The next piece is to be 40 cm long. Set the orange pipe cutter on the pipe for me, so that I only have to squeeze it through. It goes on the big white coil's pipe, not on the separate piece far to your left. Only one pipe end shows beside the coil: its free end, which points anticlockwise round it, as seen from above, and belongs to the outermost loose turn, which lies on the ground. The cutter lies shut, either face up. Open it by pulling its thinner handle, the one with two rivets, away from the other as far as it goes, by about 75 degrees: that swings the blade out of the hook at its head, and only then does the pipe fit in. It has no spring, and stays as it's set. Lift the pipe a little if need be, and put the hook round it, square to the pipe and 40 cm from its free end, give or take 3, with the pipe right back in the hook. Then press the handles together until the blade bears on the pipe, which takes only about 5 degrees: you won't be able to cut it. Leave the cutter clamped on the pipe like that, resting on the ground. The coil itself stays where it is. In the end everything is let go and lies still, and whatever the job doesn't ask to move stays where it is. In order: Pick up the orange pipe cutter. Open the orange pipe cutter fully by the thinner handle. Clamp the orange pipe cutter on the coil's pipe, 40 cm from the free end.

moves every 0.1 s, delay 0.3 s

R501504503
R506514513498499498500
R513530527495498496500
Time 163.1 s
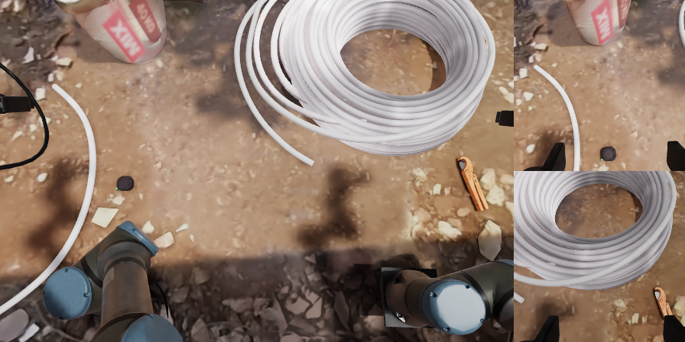C574 R627645319503588548600500495087 L374644329500587549600501498087

R522548538491497494500
R533566544489497494500
R545583544487496494500
R557598538486496495500
R566610526484495496500
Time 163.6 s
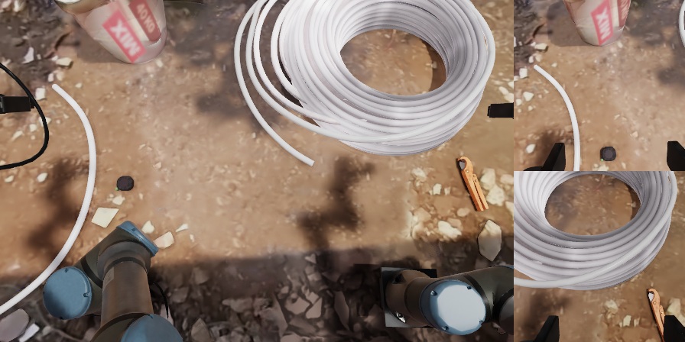C574 R633658329506591541600494498087 L374644329500587549600501498087

R572618511484495498500
R573622495484494501500
R570620480486494503500
R562613468487495504500
R551601460489496504500
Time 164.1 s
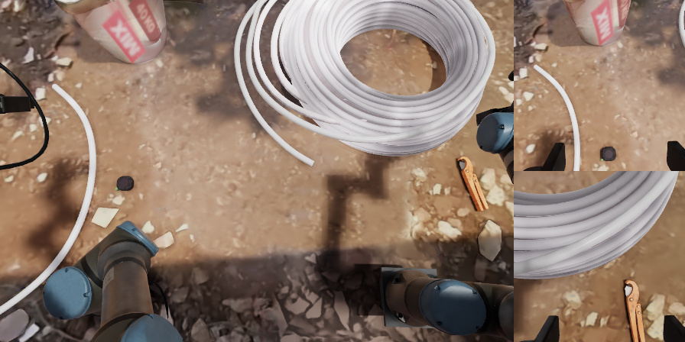C574 R664711341509598517599490509087 L374644329500587549600501498087

R539584459491497505500
R527563465494497504500
R516538477497498503500
R506517490
R501504498
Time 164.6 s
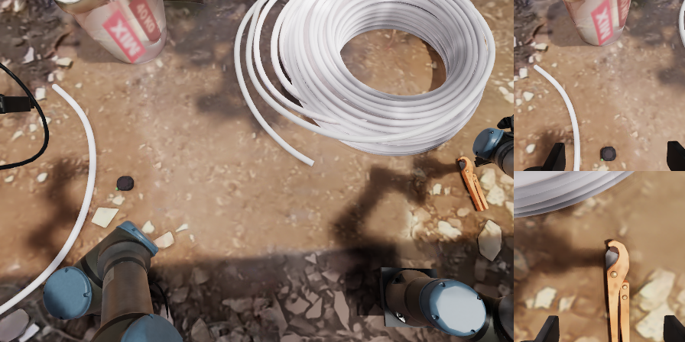C574 R686754324501600501599499516087 L374644329500587549600501498087

hold
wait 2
R503517504
R507554510500499500500
R510587513500497500500
R508582508
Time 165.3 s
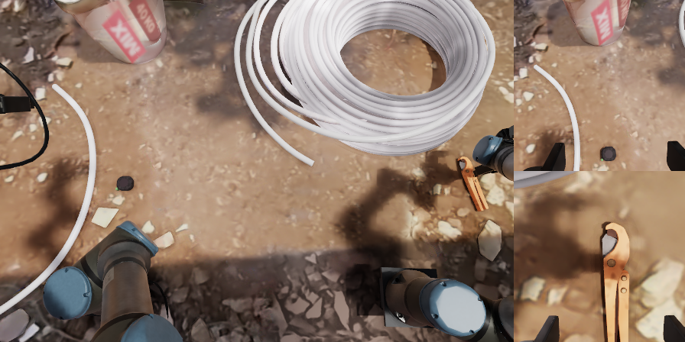C574 R688760322500600500598500517087 L374644329500587549600501498087

R504544503
R502511500
hold
hold
hold
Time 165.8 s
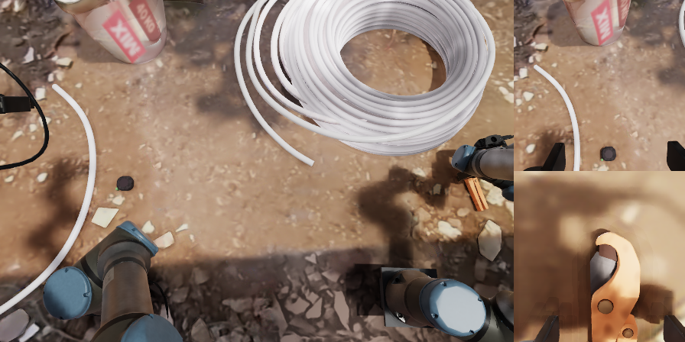C574 R690786325500600500598500520087 L374644329500587549600501498087

R501499501500500500460
R501499500500500500460
R500499501500500500460
R500500500500500500460
R500500500500500500460
R500500500500500500460
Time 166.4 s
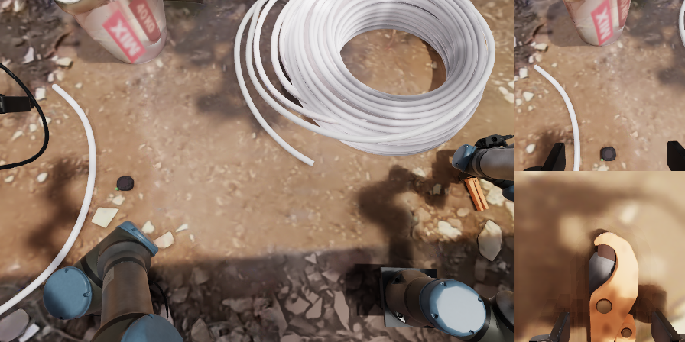C574 R691786325500600500598500520064 L374644329500587549600501498087

R499500500500500500463
R499500500500500500463
R500500500500500500463
hold
hold
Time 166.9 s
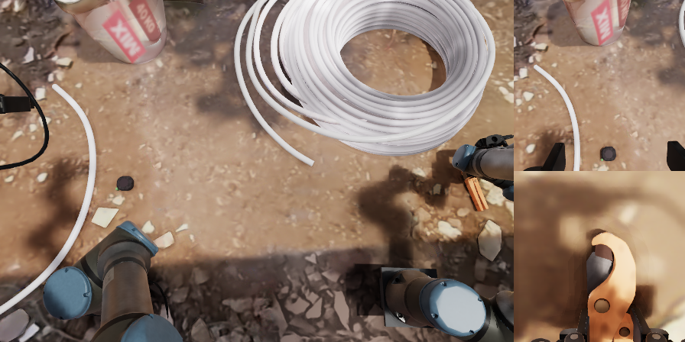C574 R691786325500600500598500520037 L374644329500587549600501498087

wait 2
R500492500
R500484500
R497468500
R495459498
R485449494498501499490
R478446491496502499490
R471443489496503499490
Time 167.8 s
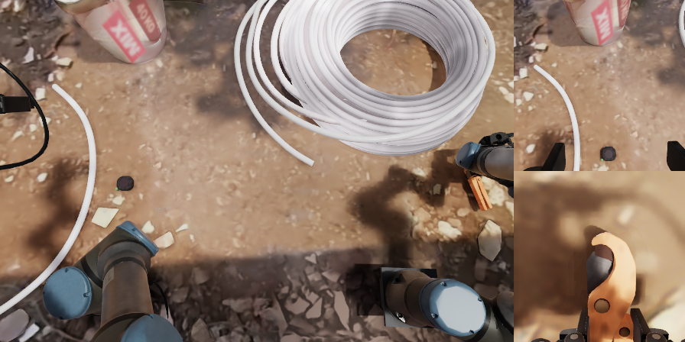C574 R690776325500600500598500520037 L374644329500587549600501498087

R471443488496503499490
R468446488496503499490
R467448489495502499490
R473465493496502499490
R481481496497501499490
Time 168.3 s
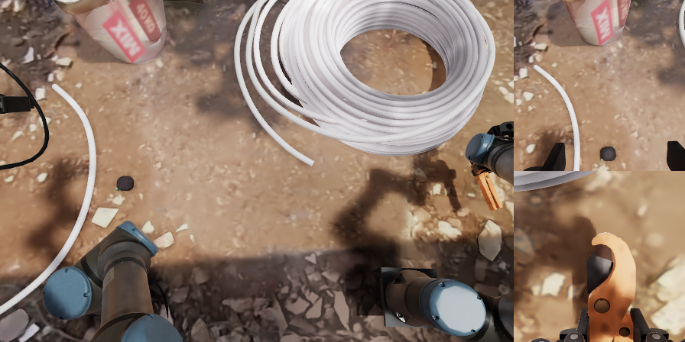C574 R679753321501600494599500516037 L374644329500587549600501498087

R486492499
R486492498498501500490
R486492498
R486493498498502499490
R485492499498502499490
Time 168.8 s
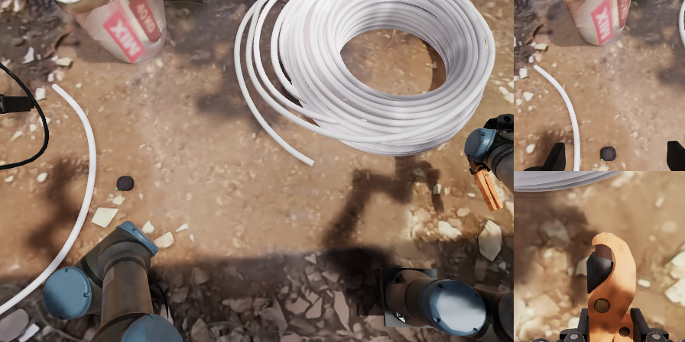C574 R668740318502599488599500514037 L374644329500587549600501498087

R486493498
R486493498498501500490
R486492499
R485493498498501500490
R485493498498501499490
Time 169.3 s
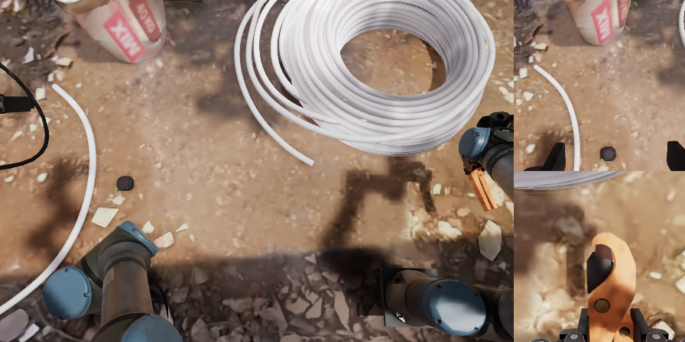C574 R662737317502599485599500512037 L374644329500587549600501498087

R485494498497502499490
R485493499
R486493499498501500490
R485492499498501500490
R485493498
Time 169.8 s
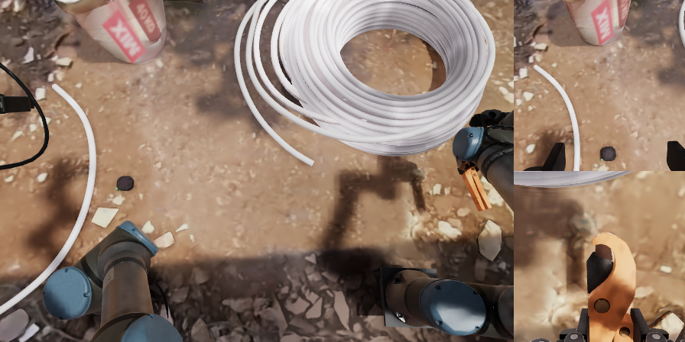C574 R655734317503598481600499510037 L374644329500587549600501498087

R485492499498502499490
R485493499
R485493499498502499490
R485493499498501500490
R485493498
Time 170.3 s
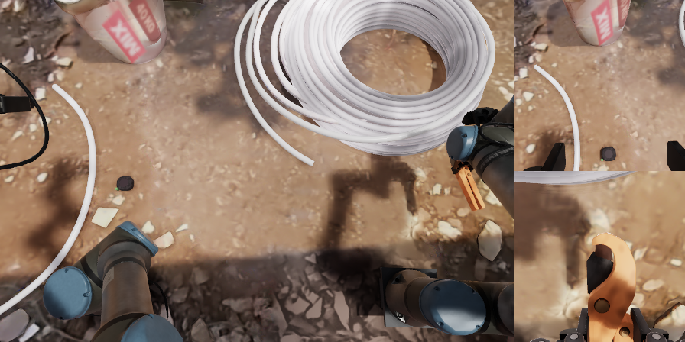C574 R648731316503597478600499508037 L374644329500587549600501498087

R485492499498501500490
R485492499
R485493499498502499490
R485493498498501499490
R485493498497501500490
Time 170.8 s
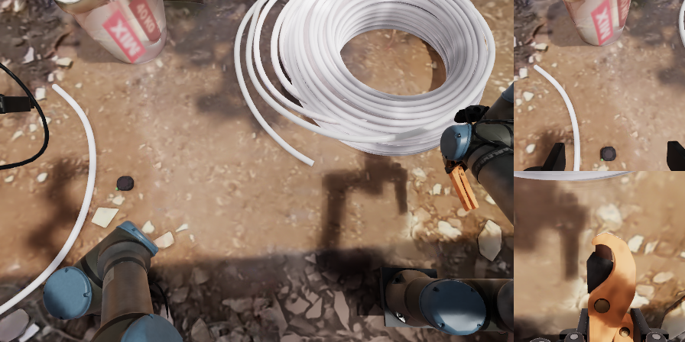C574 R641728315503597475600499506037 L374644329500587549600501498087

R485492499498501500490
R485492499498502500490
R485493499
R485493499498501500490
R485493499498501499490
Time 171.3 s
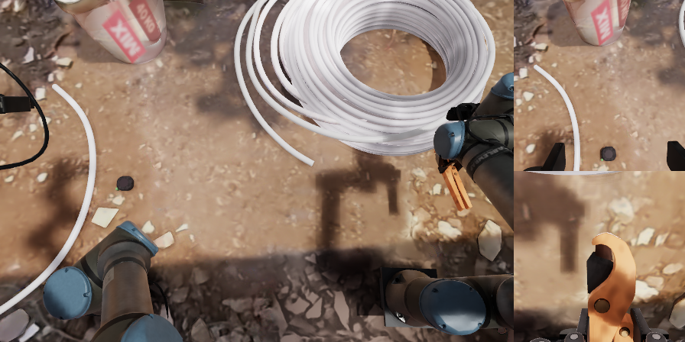C574 R635724314503596471600498504037 L374644329500587549600501498087

R485494499
R484495499498501499490
R484495499498502500490
R484495499497502500490
R484497498
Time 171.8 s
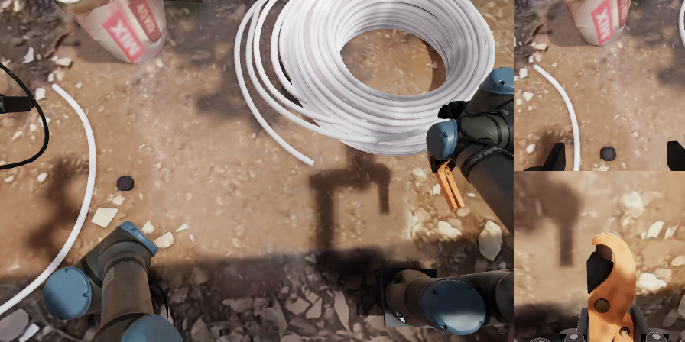C574 R628722314504595468600497503037 L374644329500587549600501498087

R483497499498501499490
R483497498498501499490
R485496499497502499490
R485498499
R485499499498502500490
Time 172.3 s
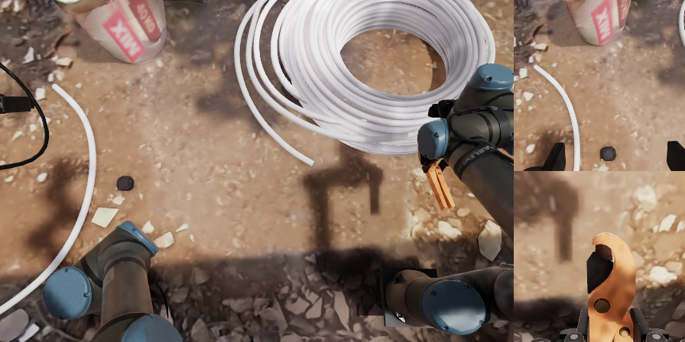C574 R620720313504594465600496500037 L374644329500587549600501498087

R483500499498501500490
R484500498497501500490
R483500499497501500490
R484500499497502499490
R483499500
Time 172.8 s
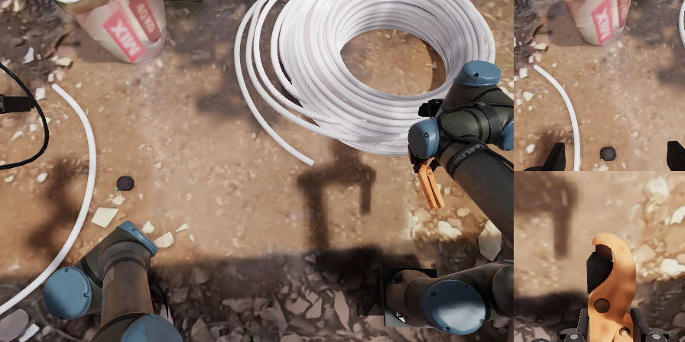C574 R614719313503592462600496498037 L374644329500587549600501498087

R483500499498501499490
R483500499498501500490
R483500499497502500490
R483499499497502500490
R483500499497501499490
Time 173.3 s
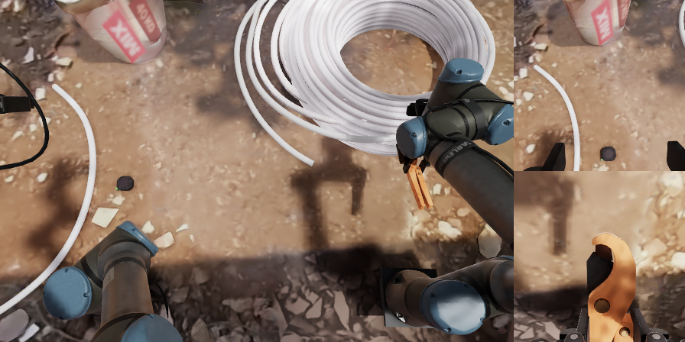C574 R606719312503591458600495497037 L374644329500587549600501498087

R484500499498501499490
R484500499498501499490
R483500498498502500490
R483500499497501500490
R483500499497502500490
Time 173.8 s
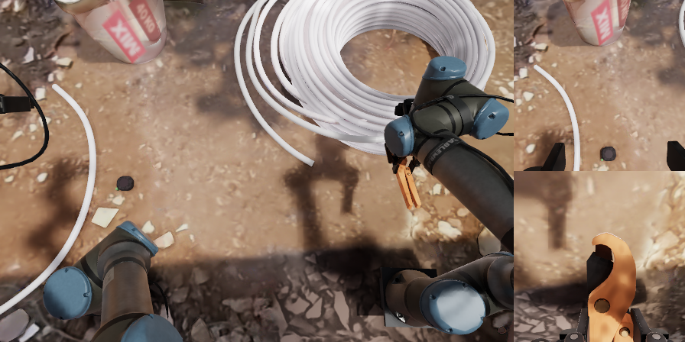C574 R599719312503589454600494494037 L374644329500587549600501498087

R483499499
R483500498498502499490
R484500499498501499490
R484500499497501499490
R483500499497501500490
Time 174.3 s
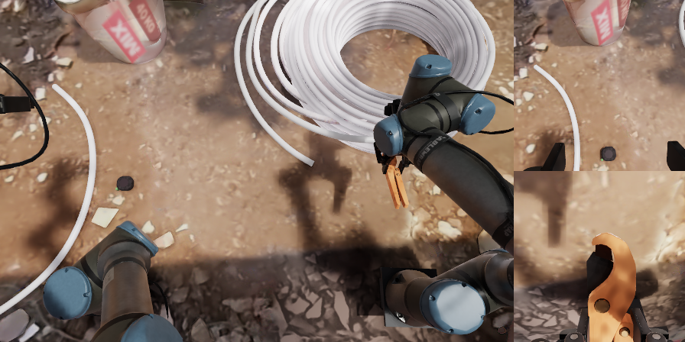C574 R591718311502587451600494492037 L374644329500587549600501498087

R483500499497502500490
R483500499
R483500499498501499490
R483500499497501499490
R483500499497502499490
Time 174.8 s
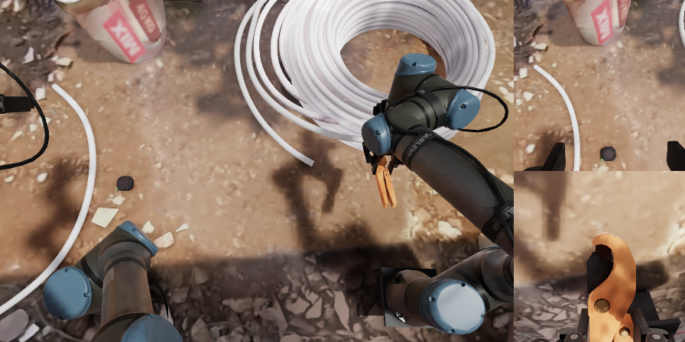C574 R584718311501585448599493490037 L374644329500587549600501498087

R484500498497502500490
R483500498
R483500499498501500490
R483499499498501499490
R483500499497502499490
